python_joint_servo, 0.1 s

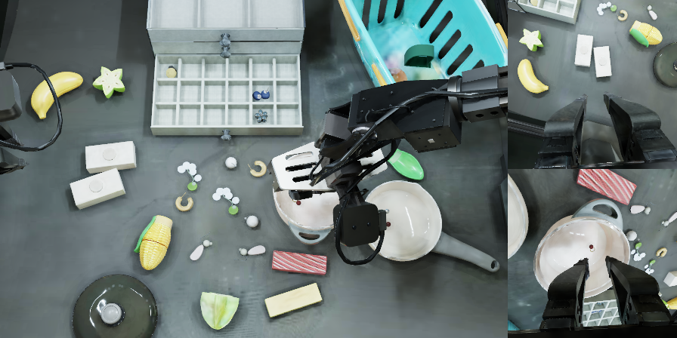R joints -7 7 28 9 41 -117, 24 -78 52, -7 23 -97, -26 93 24, 21. L joints 5 -55 62 8 56 -16, 43 295 136, 15 -44 -88, -95 -31 -1, 20. Camera -254 -2 850, 36 -1 -93, 0 -100 1
right.servo_j([-0.118, 0.130, 0.497, 0.154, 0.710, -2.051])
right.gripper.move(0.021)
left.servo_j([0.089, -0.956, 1.079, 0.143, 0.970, -0.283])
left.gripper.move(0.020)

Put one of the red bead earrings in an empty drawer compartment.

right.servo_j([-0.109, 0.178, 0.529, 0.169, 0.629, -2.064])
right.gripper.move(0.020)
